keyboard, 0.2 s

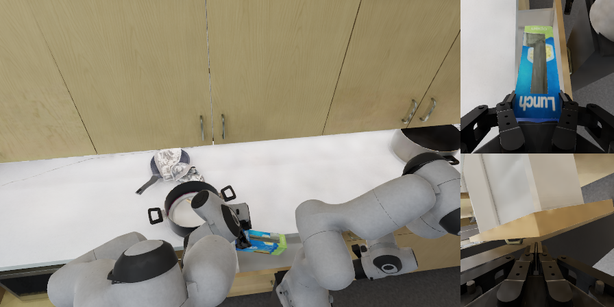R 401 1213 503, -77 63 7, 61 77 -16, 1. L 64 1029 573, 48 87 9, 10 5 -99, 50. Camera 1149, 0 71 71, 100 0 0

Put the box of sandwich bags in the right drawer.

R> x1 L> a1 x40
